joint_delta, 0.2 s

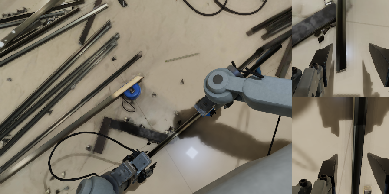R joints -54 43 -20 97 -57 -33 -73, 289 -328 57, 5 -27 -96, 98 20 -1, 39. L joints 76 -60 6 -95 16 16 39, 224 -8 56, 13 -63 -77, -98 -20 0, 45. Camera 124 63 1184, 25 -14 -96, -48 -88 0

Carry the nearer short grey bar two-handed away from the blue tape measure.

R510519498463499512513501 L476487503543501478505499
